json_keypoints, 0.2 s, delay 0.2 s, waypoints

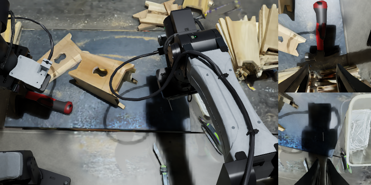R 293 -66 150, 11 7 -99, 52 -85 0, 14. L 205 303 155, -1 0 -100, -100 1 1, 45. Camera -12 -63 832, 37 11 -92, 28 -96 0
{"right": {"points": [280.1, -74.3, 269.2, 284.0, -52.1, 150.1, 301.7, -80.9, 150.1]}, "left": {"points": [206.5, 303.8, 275.2, 172.4, 303.7, 155.6, 237.3, 303.3, 154.7]}}

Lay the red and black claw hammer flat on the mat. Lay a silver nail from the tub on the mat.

{"right": {"points": [279.0, -73.5, 268.3, 283.2, -51.5, 149.1, 301.6, -81.4, 149.4]}, "left": {"points": [204.8, 303.0, 283.5, 173.1, 303.6, 163.2, 238.5, 303.4, 163.8]}}
